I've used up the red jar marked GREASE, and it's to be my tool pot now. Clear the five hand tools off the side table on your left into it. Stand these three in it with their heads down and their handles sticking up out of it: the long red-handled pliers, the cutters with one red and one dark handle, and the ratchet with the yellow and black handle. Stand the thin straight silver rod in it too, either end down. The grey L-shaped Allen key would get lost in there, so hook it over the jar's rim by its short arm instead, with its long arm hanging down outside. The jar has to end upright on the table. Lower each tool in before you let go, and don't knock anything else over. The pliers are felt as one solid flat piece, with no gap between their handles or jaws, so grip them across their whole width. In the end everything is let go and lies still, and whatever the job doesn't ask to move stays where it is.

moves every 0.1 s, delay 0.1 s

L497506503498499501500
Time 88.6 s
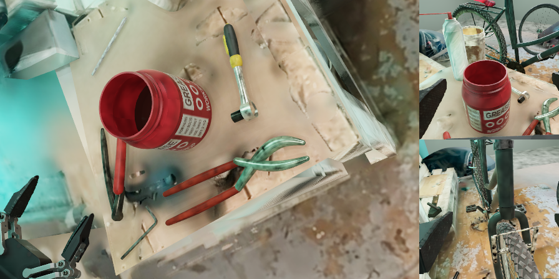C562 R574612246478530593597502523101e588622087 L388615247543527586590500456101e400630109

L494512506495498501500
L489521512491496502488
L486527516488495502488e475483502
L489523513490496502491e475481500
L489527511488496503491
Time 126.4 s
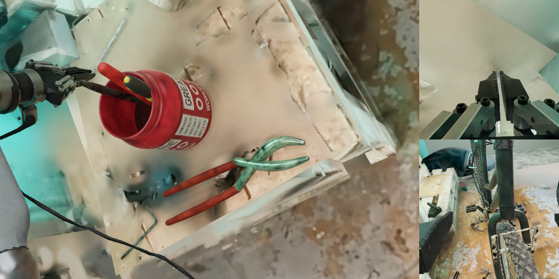C562 R574612246478530593597502523101e588622087 L349671295509595531424486564004e395599200

L499471507506509514497
L499467508507511517497
L500467507506511518497
L502468506506511518497
L503469505506512518497
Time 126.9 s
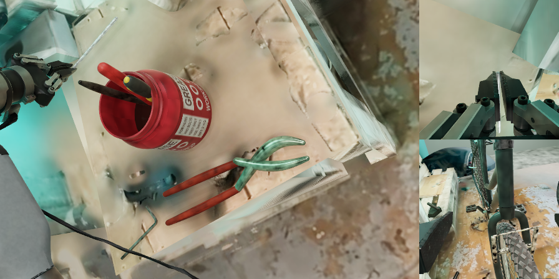C562 R574612246478530593597502523101e588622087 L348658296488591539444461573004e396611192

L504472503505512518497e491513479
L503472502504512517497e488509479
L502472500503512518497
L503473500503512518497
L505475499503513517497
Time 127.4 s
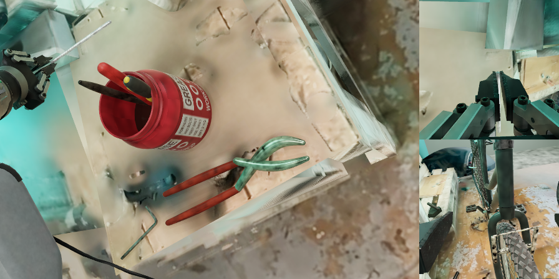C562 R574612246478530593597502523101e588622087 L348647296472584547471446579004e393617183

L504476498503513517497
L505477497502512517497
L508477496502513517497e481498475
L509476496502513517497e479496474
L509476493502513518497
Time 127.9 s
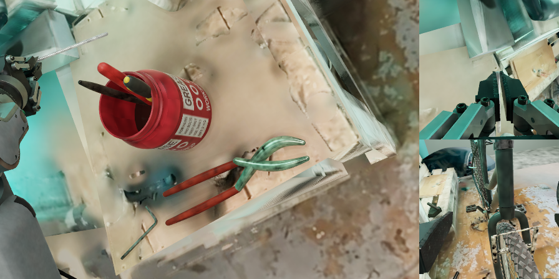C562 R574612246478530593597502523101e588622087 L349636294459571557508441580004e386618171

L513476493501513518497
L514476491501513517497
L516474491501513517497
L517474489501512517497
L521473488501513517497
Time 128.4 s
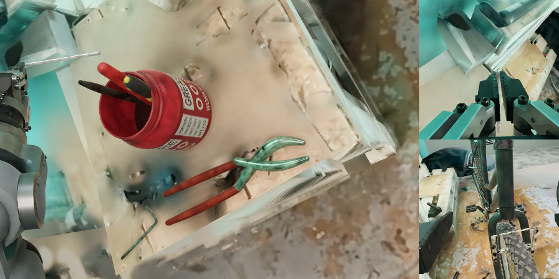C562 R574612246478530593597502523101e588622087 L354624289452557566541449575004e378615158

L523472486501513517497
L525471483501513517497
L528470482501513517497
L529469481501512517497
L530469481501512517497
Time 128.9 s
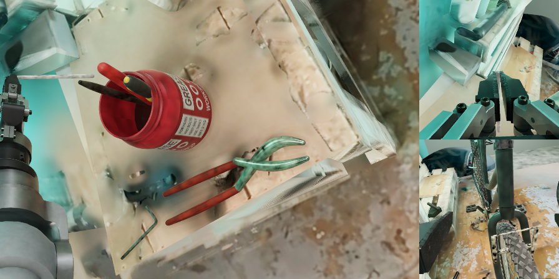C562 R574612246478530593597502523101e588622087 L364612282451544575567464565004e371608147

L533472481500513517497
L534473481500513517497
L529481486500510513497
L522489491501507508497
L516493494501505505497
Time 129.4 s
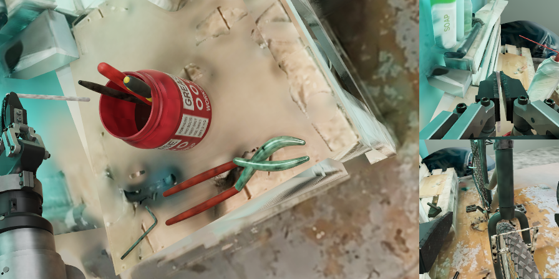C562 R574612246478530593597502523101e588622087 L378601273456532584585485550004e364597138

L513494495500504504497
L511493497500503503497
L509494498501503503497
L509495497501503503497
L509496497500503502497
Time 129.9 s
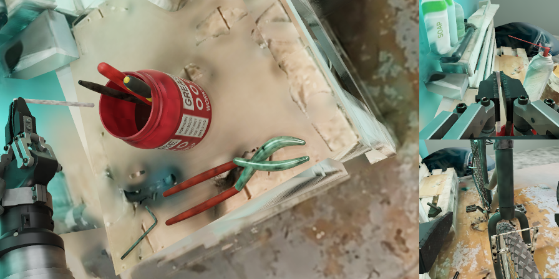C562 R574612246478530593597502523101e588622087 L382600272458530586588491546004e363595136

L509494497500503502497
L506494499
L504496500
L503496501e502505500
L503496501
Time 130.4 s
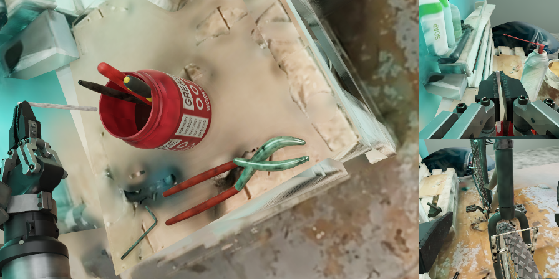C562 R574612246478530593597502523101e588622087 L384599271459530586589493544004e362593135

L502497500
L502497500
L501497500
L501498500
hold
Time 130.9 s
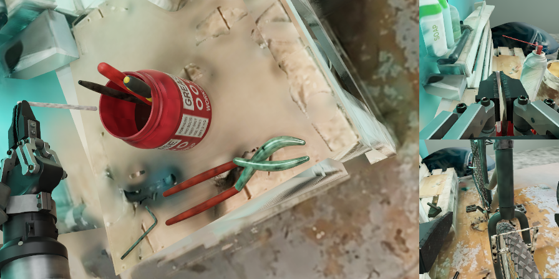C562 R574612246478530593597502523101e588622087 L384598271460529587589492544004e363594135

hold
hold
L500505500
L500511500
L500524500
L500534500
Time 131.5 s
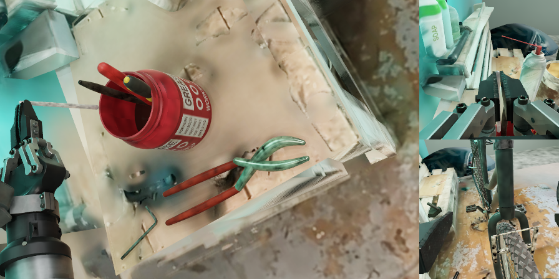C562 R574612246478530593597502523101e588622087 L385600271460528587590492544004e363595135

L500542500499499500497
L499543500e509518492
L500530499
L499525499
L500523500
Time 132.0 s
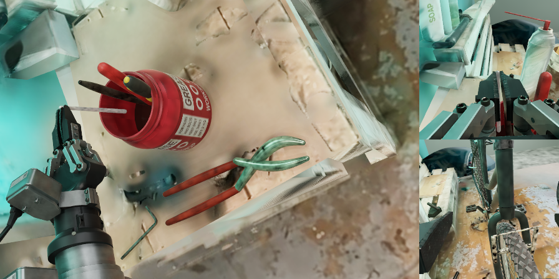C562 R574612246478530593597502523101e588622087 L385615272459527587589492544004e366602132

L500528499
L500519499
L499514499
L499514500
L499515499
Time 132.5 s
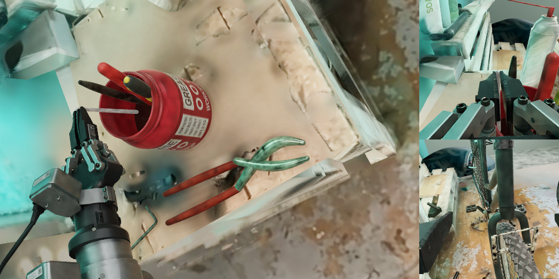C562 R574612246478530593597502523101e588622087 L385623272459528587589492544004e368604131

L500513499
L500511499e504507497
L500511500
L499511499
L499509499
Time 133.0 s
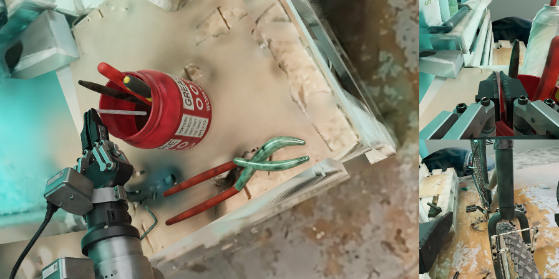C562 R574612246478530593597502523101e588622087 L385628272459528587589492544004e369606130

L500507499
L500504500
L500503500
hold
hold
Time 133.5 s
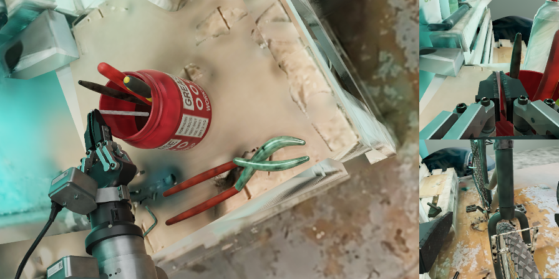C562 R574612246478530593597502523101e588622087 L385629272459528587589492544004e370607130

L500501500500500500514
L500501500500500500508
L500501500500500500505
hold
hold
hold
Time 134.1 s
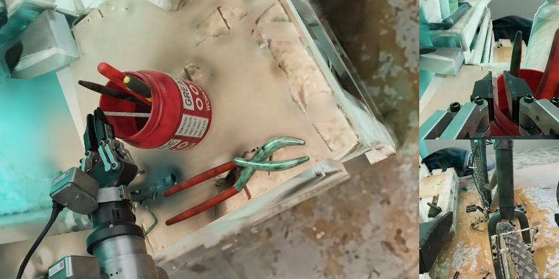C562 R574612246478530593597502523101e588622087 L385630272459528587589492544012e369606129

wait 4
L503495494499501501500
L505489489
L509486481496507502500
L513487476493513504500
L512492479491516506500
L510499483490517506500
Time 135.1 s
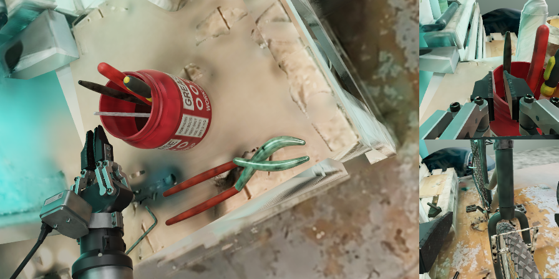C562 R574612246478530593597502523101e588622087 L389626264469534589594498533012e364593123

L506504487490517506500e502481466
L503506488490516506500e507494466
L500507490491515505500
L500507491491515505500
L500508491491515506506
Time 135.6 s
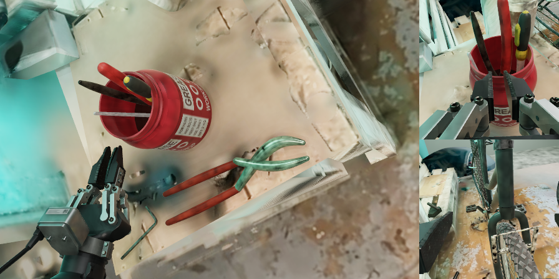C562 R574612246478530593597502523101e588622087 L395630258496550587599511498012e363581110

L500507491491515506506
L501509491490515505517
L501509492491515505515
L503509492491516506537e493477509
L504512490491516506530e492475512
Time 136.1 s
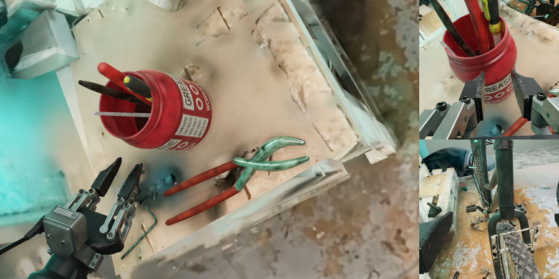C562 R574612246478530593597502523101e588622087 L398635254516564575593516467036e363576109

L506514490490516506529
L506515490490516506515
L507513493490516506511
L507514493490515506505
L508514494490515506500
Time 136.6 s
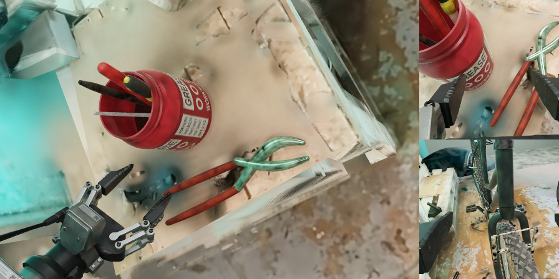C562 R574612246478530593597502523101e588622087 L403642249528577558579516441067e359568117

L508516493490516505500
L508517495490516505500
L507518496490515506500
L508517497491515506500
L507516498492513504500
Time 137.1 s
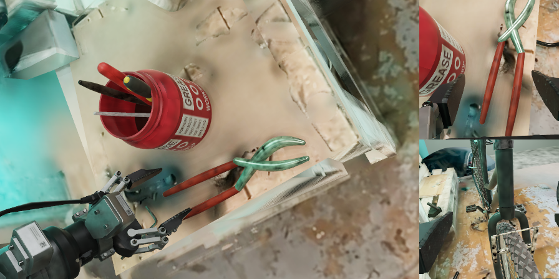C562 R574612246478530593597502523101e588622087 L408651245533589532555509417068e356562134

L504514499493510503500
L502512499494507503500
L503510500496506503500
L503509500497505502500
L503509499497505501500
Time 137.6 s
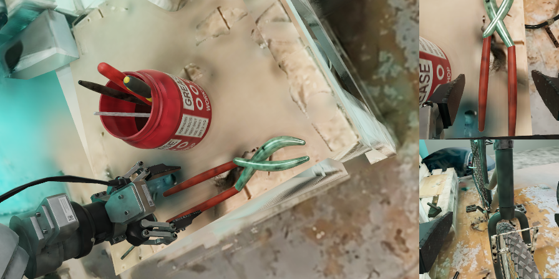C562 R574612246478530593597502523101e588622087 L410656245533592520544503410068e356559146

L502508499496505502500
L502508500496505502500
L502506501498504501500
L500504500
L500502499
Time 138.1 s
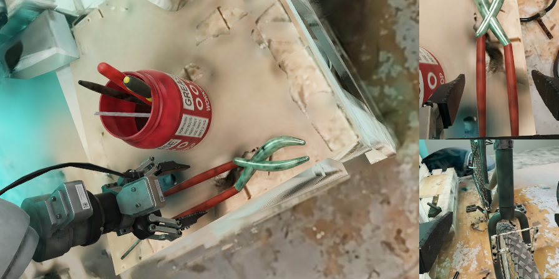C562 R574612246478530593597502523101e588622087 L411659245532594513537500407068e357558152

hold
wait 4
L501506501
L501511501
L500516501499500501500
L499516501
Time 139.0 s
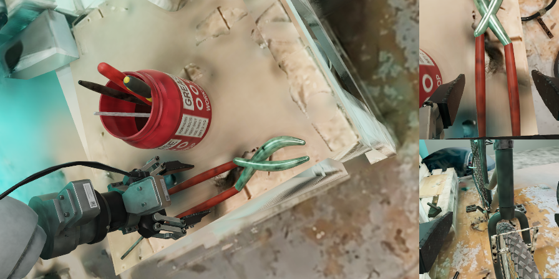C562 R574612246478530593597502523101e588622087 L411662245532594513537500407068e357558154

L500514501
L499509500
L500507500
L500507501
L500508500
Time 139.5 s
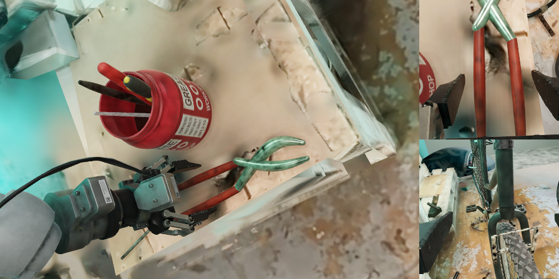C562 R574612246478530593597502523101e588622087 L411668245531594512537500407068e358558157

L500508500
L500508500
L500507500
L499503500500500500460
L500501501500500500460
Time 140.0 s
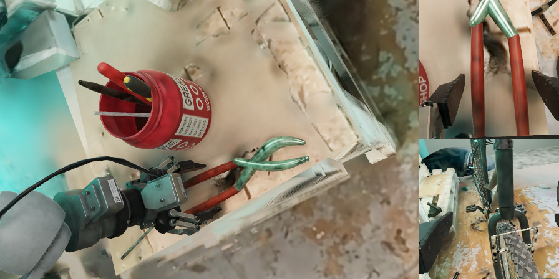C562 R574612246478530593597502523101e588622087 L411671245531594512537499407064e358558158

L500500501500500500460
L500500501500500500460
L500500500500500500460
L500500500500499500460
hold
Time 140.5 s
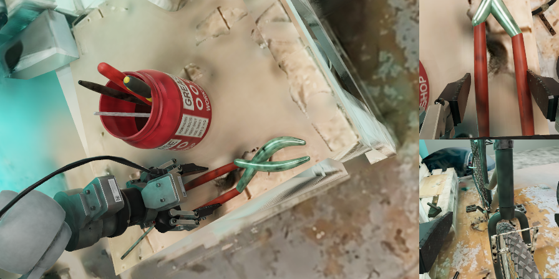C562 R574612246478530593597502523101e588622087 L411671245531594512537499407056e358558159

hold
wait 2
L501493500501502502490
L501486500502503503490
L502469502505507507490
L502456505508510510490
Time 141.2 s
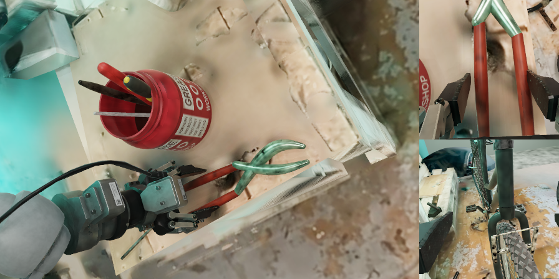C562 R574612246478530593597502523101e588622087 L410669244527596512534502406056e358558157

L506446510510512511490
L504446510510513511490
L503448511510513511490
L501450511510512512490
L500451512510512512490
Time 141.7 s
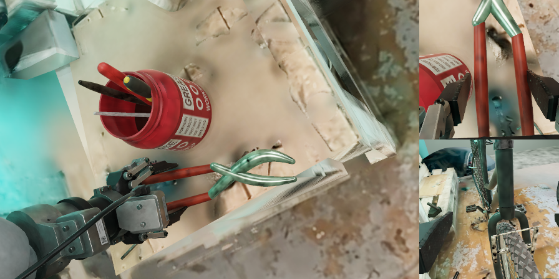C562 R574612246478530593597502523101e588622087 L410646247509597521511520403056e357556152

L499452513509513512490
L498454514509513512490
L498454515510513512490
L497456515510513512490
L496456515510513513490
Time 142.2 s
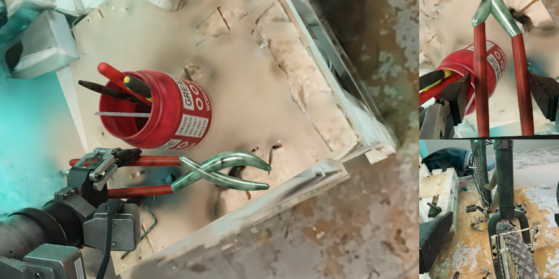C562 R574612246478530593597502523101e588622087 L407625252493594534484533407056e357553152

L496458514510513513490
L497459514509513512490
L497462513509512512490e501490497
L496463513510512513490e500491496
L496467511510513513490
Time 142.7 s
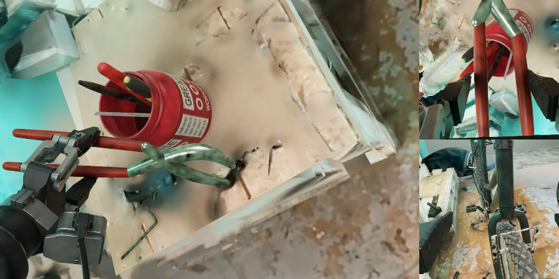C562 R574612246478530593597502523101e588622087 L405607259482585550455538419056e358550151

L497470510509512513490
L497474509509512513490
L497475509509512513490
L498478507509512512490
L498480507509512512490
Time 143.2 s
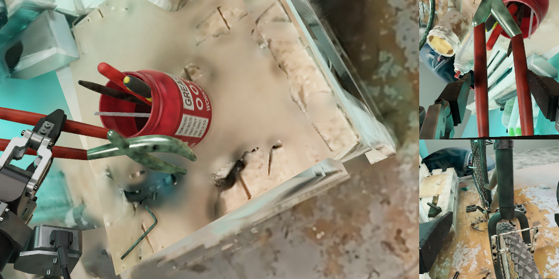C562 R574612246478530593597502523101e588622087 L403594263476571566430535437056e357552147

L499484505509512512490
L499486505509512512490
L500489504509512512490
L500491503509511513490
L500494502508511513490
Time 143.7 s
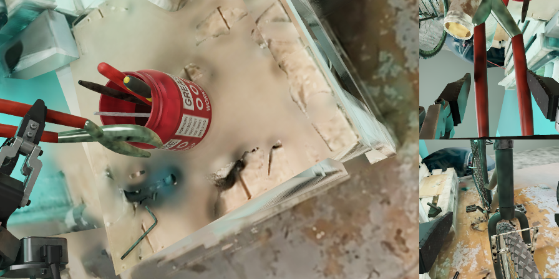C562 R574612246478530593597502523101e588622087 L402586266477554581412524459056e356560139

L501496502508512512490
L499497502509512512490
L499498501508511512490
L499500500508511512490
L499499501508511512490e508528472
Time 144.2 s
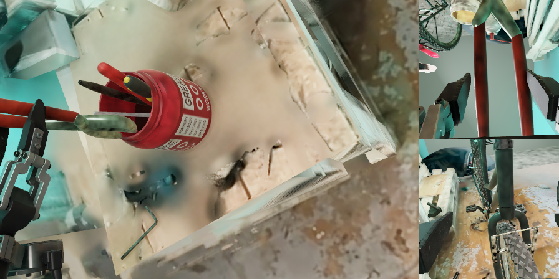C562 R574612246478530593597502523101e588622087 L402584268487534593401503484056e358573126

L498503500508511512490
L499502501508511512490
L497505500504506507490
L496503500
L498498500
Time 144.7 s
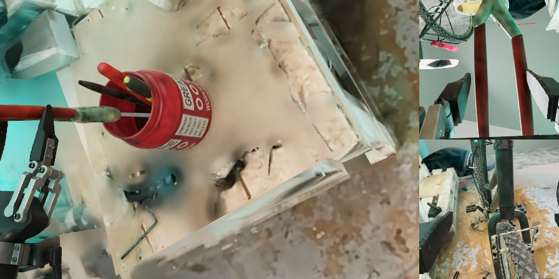C562 R574612246478530593597502523101e588622087 L402586268496525597401488499056e361582117

L498496500
L498496501
L498496501
L499496501
L500497500
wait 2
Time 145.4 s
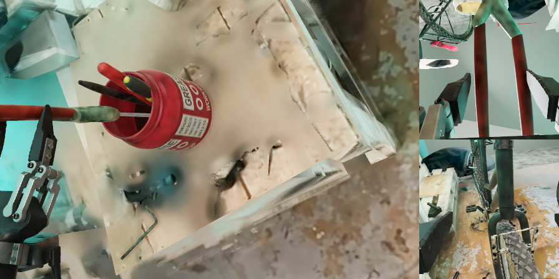C562 R574612246478530593597502523101e588622087 L402586268496524597401488498056e361582116

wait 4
L499505500
L498510500
L498525500
L497536500
L496544499
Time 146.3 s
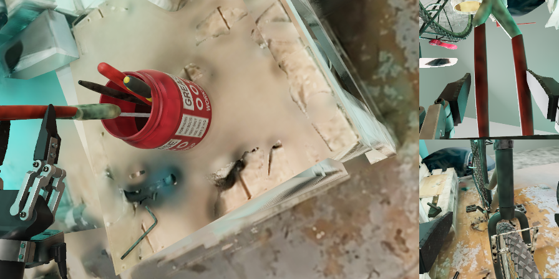C562 R574612246478530593597502523101e588622087 L401589268495522597401488498056e362582115

L496545498
L497531498
L498528499
L499526500499499499490
L499530499
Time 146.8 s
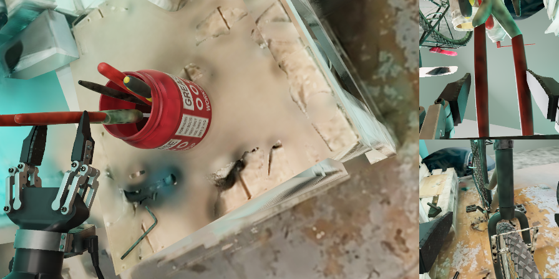C562 R574612246478530593597502523101e588622087 L399603268495522597401489497056e362581113

L500520499
L499516499
L500515499
L500516499
L501514499
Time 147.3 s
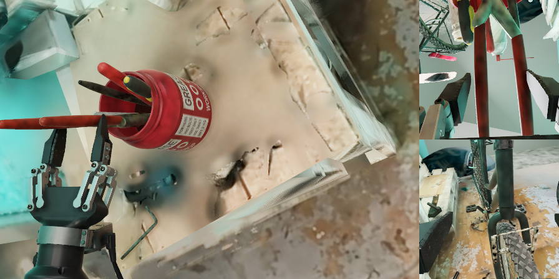C562 R574612246478530593597502523101e588622087 L399611268494523597401489497056e362579114

L501512499
L500512499
L500512499
L500512500
L501509500
